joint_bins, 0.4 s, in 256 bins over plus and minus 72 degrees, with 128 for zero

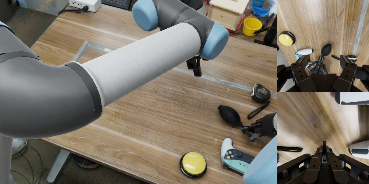R joints -201 -67 120 -147 -63 99, 575 -205 35, 23 41 -88, -87 49 0, 5. L joints -205 -65 80 -108 -113 -111, 624 -2 227, -11 -37 -92, 99 -10 -8, 70. Camera 34 -19 870, 54 20 -81, 35 -94 0

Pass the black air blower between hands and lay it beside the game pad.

128 128 128 129 128 127 136 128 128 128 128 128 128 209
